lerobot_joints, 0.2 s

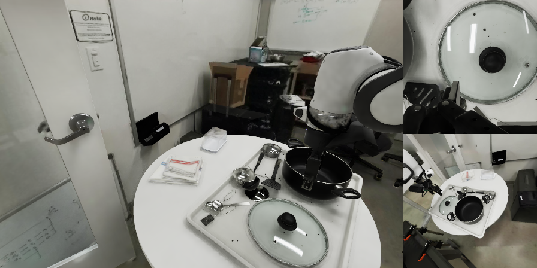R joints 12 21 -1 -134 4 154 -4, 495 95 216, -3 2 -100, -19 98 2, 89. Camera 417 616 593, 61 -63 -48, -71 -70 1
{"j1.pos": 12.0, "j2.pos": 21.1, "j3.pos": -1.3, "j4.pos": -134.4, "j5.pos": 4.2, "j6.pos": 154.4, "j7.pos": -4.0, "grip.pos": 100}

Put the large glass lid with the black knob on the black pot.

{"j1.pos": 13.9, "j2.pos": 29.3, "j3.pos": -1.6, "j4.pos": -131.1, "j5.pos": 4.1, "j6.pos": 160.1, "j7.pos": -1.3, "grip.pos": 100}
